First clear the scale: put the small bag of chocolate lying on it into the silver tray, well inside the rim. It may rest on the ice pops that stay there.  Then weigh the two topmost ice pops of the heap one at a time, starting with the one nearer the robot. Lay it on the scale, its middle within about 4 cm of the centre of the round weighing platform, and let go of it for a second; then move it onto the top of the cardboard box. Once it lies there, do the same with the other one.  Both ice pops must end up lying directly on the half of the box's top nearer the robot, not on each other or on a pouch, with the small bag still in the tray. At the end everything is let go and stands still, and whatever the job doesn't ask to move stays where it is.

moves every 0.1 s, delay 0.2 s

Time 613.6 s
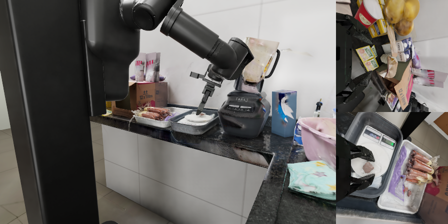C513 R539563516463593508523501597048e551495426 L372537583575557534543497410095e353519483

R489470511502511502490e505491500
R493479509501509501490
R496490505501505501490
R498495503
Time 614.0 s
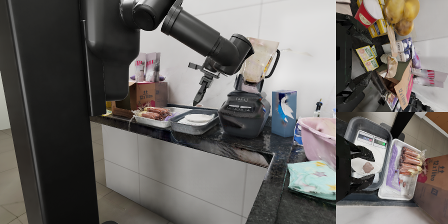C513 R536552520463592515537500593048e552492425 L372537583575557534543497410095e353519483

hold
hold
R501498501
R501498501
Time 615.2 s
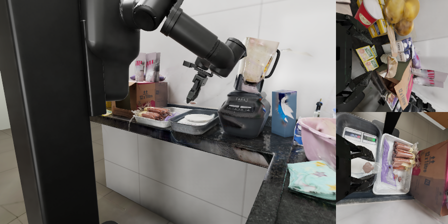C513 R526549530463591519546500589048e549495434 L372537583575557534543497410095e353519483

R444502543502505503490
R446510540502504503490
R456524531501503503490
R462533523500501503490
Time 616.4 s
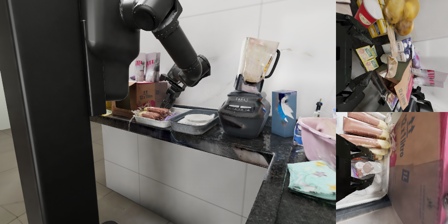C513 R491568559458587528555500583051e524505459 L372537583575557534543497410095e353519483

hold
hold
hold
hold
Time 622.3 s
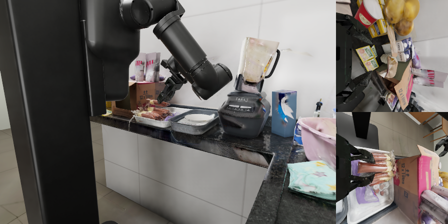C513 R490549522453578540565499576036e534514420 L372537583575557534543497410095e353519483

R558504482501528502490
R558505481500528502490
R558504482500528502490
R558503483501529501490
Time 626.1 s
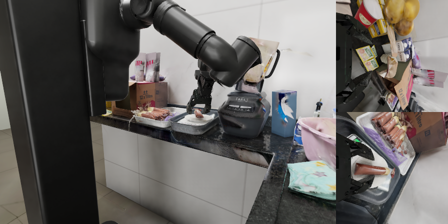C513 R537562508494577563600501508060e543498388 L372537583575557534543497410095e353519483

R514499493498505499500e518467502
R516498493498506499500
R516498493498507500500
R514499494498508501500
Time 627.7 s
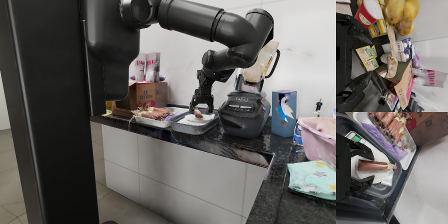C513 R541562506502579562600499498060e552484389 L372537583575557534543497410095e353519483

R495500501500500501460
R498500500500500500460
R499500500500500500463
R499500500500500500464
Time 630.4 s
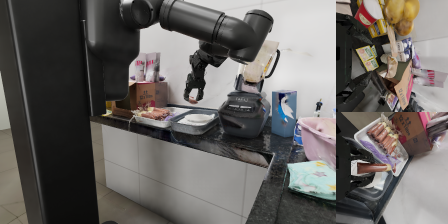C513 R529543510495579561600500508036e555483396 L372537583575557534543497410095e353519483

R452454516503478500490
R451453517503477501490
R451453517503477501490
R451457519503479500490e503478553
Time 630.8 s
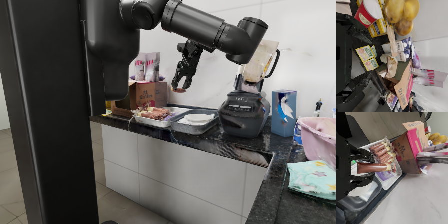C513 R511528514476578558592501538036e557483410 L372537583575557534543497410095e353519483

R448462520503479500490e500472554
R447472523502482499490
R444479526501485499490
R439490528499487499490e478480562
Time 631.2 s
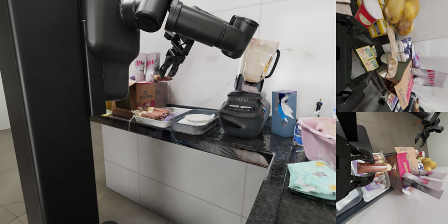C513 R491513522459576550578501563036e558476431 L372537583575557534543497410095e353519483

R439496529499489499490e475476558
R442500529499490498490
R441501530499491498490
R440502528499491498490
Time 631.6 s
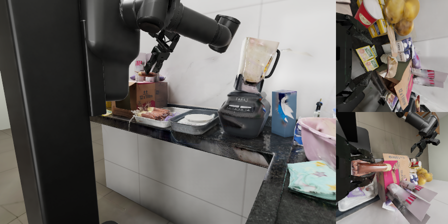C513 R469509534452577542566500575036e550470455 L372537583575557534543497410095e353519483

R441503526499491498490e461472541
R456510520499494499490e473475526
R476518515500497498490
R491520507
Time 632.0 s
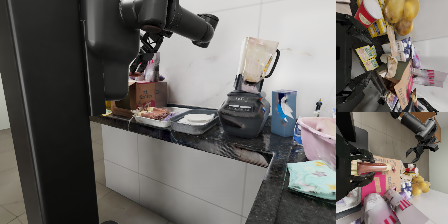C513 R447510545448578536557501582036e537464472 L372537583575557534543497410095e353519483

R495517500
R499511499499500500514
R499505499499500500514e500497500
R499502500500500500512e500495500
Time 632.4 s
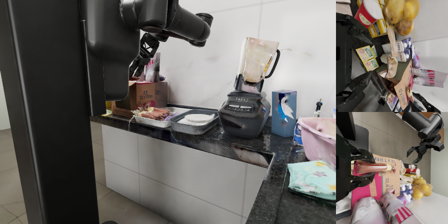C513 R443516548449578535556500583036e533462475 L372537583575557534543497410095e353519483

R502502501500500499506
R502502500
R501502500
hold
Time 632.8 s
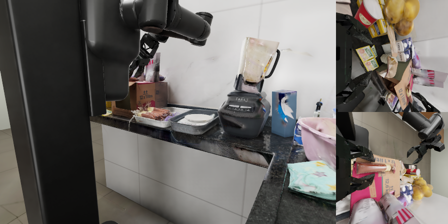C513 R442516548449578535556500583048e533462475 L372537583575557534543497410095e353519483

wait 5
R504488498
R508476495
R526472492
R542476488501498500500
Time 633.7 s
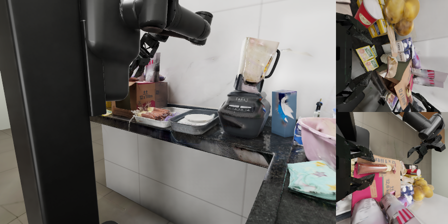C513 R443514547449579534556501583049e535460474 L372537583575557534543497410095e353519483

R557488486501497500500
R562496485501497499500
R563509484500497499496
R561516486500497500500
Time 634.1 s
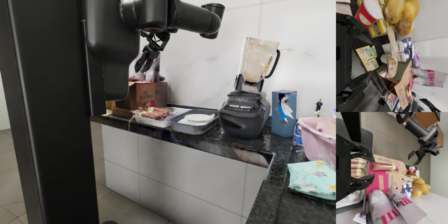C513 R459507541447579532551500586049e545456465 L372537583575557534543497410095e353519483

R551534489500498500495
R541548493
R525560495
R515563499
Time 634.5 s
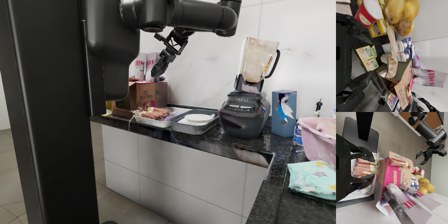C513 R480515537446578531547498588045e555458449 L372537583575557534543497410095e353519483

R509562500
R507558500
R504544499
R502532498
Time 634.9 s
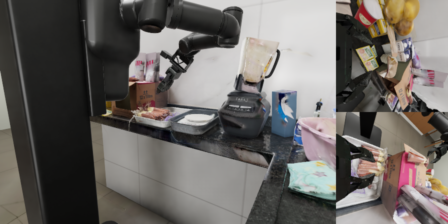C513 R487538538446579531548498588044e556467445 L372537583575557534543497410095e353519483

R501515500
R499506499
hold
hold
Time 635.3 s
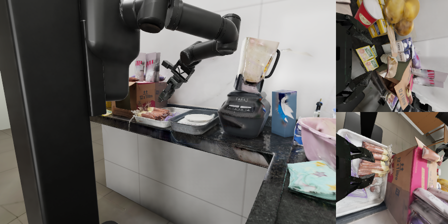C513 R488549537446579530548500588044e555473445 L372537583575557534543497410095e353519483

hold
R496511502500501500500
R494523503500503500500
R494528501
R495526500499502501500
R498520500
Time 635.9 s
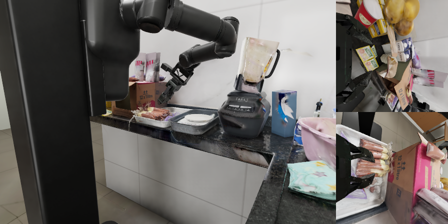C513 R487554539447579531550499587044e554475446 L372537583575557534543497410095e353519483

R499516498
R500509499500500500460
R500504500500500500460
R500501500500500500464
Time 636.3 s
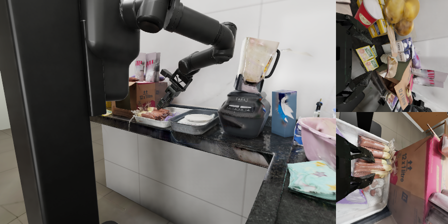C513 R486561539447579532551500586040e552479446 L372537583575557534543497410095e353519483

R500501500500500500473
R500500500500500500474
R500500500500500500474
R504491498
R508482496
R517474493500503499490
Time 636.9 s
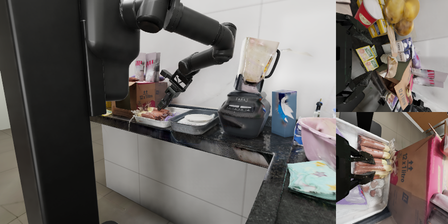C513 R486561539447578532551500586026e553479446 L372537583575557534543497410095e353519483

R523470491500505499490
R521475492501504500490
R517481495
R508490497
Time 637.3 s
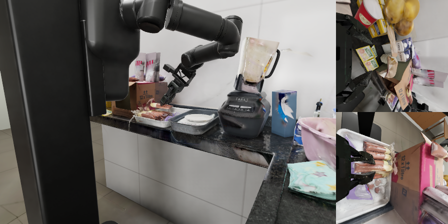C513 R491553535448579533554501584026e556474441 L372537583575557534543497410095e353519483

R503494500
R500497500
R500497500
R500497500
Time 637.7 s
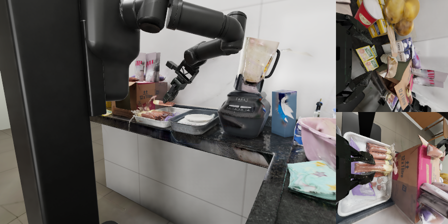C513 R494550534449579534555500584026e558472438 L372537583575557534543497410095e353519483

R500498501
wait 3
R511500494500507500490
R521500488500513500490
R536501479500521501490
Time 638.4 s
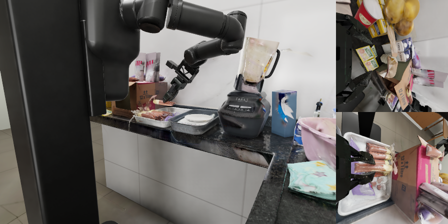C513 R495549534449579535556500583026e558472436 L372537583575557534543497410095e353519483

R544500473501526502490
R551502468501529501490
R551502467501529501490
R550502467500529501490
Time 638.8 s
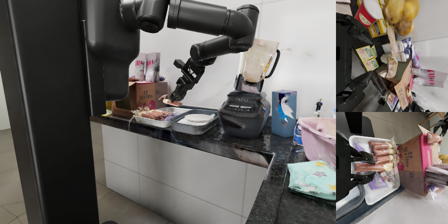C513 R509548526461577551579499561026e561471420 L372537583575557534543497410095e353519483

R551502467501529501490
R548508469500526500490
R545516470498524500490
R532525479496516500490
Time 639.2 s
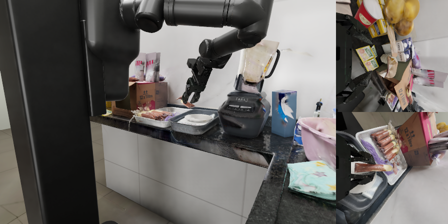C513 R528548514484576564597499525026e560468399 L372537583575557534543497410095e353519483

R522532484495509500490
R511527493497504500490
R503521497
R499511500500500500525
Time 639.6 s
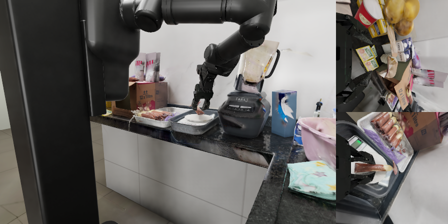C513 R541557506497578562600500505026e559467392 L372537583575557534543497410095e353519483

R498505499499500500525
R499501500500500500523
R499501500500500500510
hold
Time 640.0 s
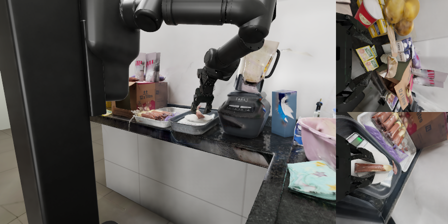C513 R541561505498579562600500504044e558469393 L372537583575557534543497410095e353519483

hold
hold
hold
hold
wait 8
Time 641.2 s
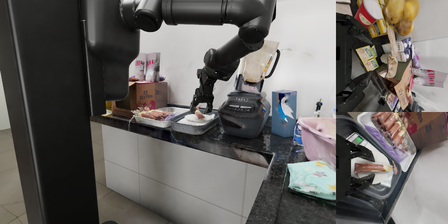C513 R541561505498579562600500504050e559469393 L372537583575557534543497410095e353519483

hold
R500500500500500500460
R500500500500500500460
R500500500500500500460
R500500500500500500473
R499490500500500500474
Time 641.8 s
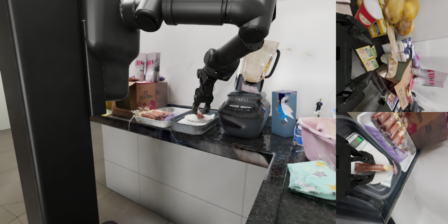C513 R541561505498579562600500504027e559469393 L372537583575557534543497410095e353519483

R499480501500500500474
R496468506501498500474
R493462509501497499490
R492468509502496499490
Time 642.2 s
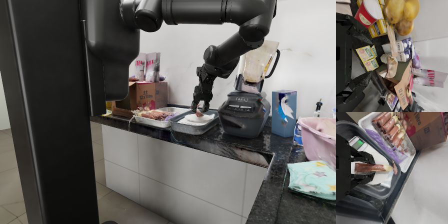C513 R539557505496580561600501505026e559467393 L372537583575557534543497410095e353519483

R494475508502496499490
R498488503
R501493504
R501497502
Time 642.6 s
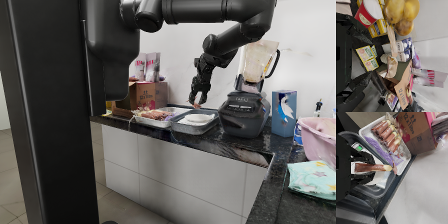C513 R536547507494579561600500509026e559465393 L372537583575557534543497410095e353519483

R501497502
R501498502
R501498502
R501498501
R501498501
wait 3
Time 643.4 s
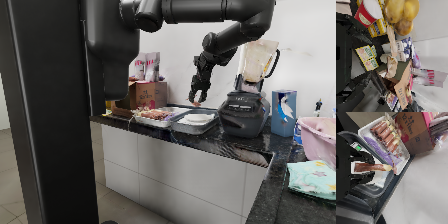C513 R536546508494579561600500510026e559464394 L372537583575557534543497410095e353519483

R491492504500497500490
R481483508501493500490
R466469517502487500490
R458462520502483500490
R454455525504481501490
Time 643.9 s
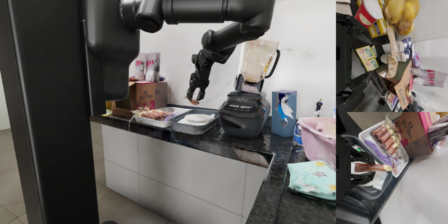C513 R531542509490579560599500516026e560464396 L372537583575557534543497410095e353519483

R454455524503482501490
R453456524503482500490
R453455526503481500490
R451459527502483500490
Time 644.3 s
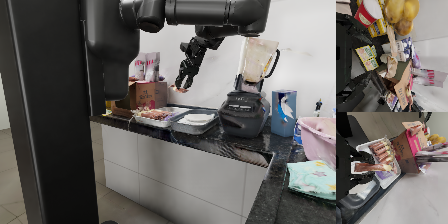C513 R514527517474578557592501540026e562462409 L372537583575557534543497410095e353519483

R449463530502484500490
R445473532502487500490e486497563
R445481535501489500490e480499565
R442491535499492500490
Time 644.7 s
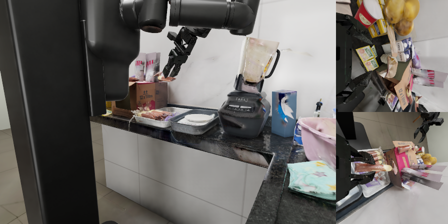C513 R496512529462577552580500559026e561459430 L372537583575557534543497410095e353519483

R443497537499494499490
R442501536499495499490
R443502536499495499490
R443503535498495499490
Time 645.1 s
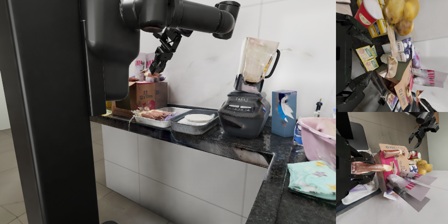C513 R475509544458577548575500567026e552458455 L372537583575557534543497410095e353519483

R445503535499496499490
R458510526499497499490
R470517516
R486519507
